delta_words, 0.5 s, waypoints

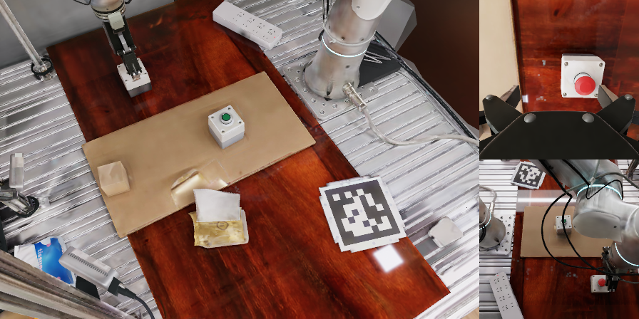R -274 770 674, 0 100 0, -49 0 87, 96. Camera 893, 2 89 46, 100 -3 0

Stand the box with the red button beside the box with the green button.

R left 14 down 14 away 41 cw 2
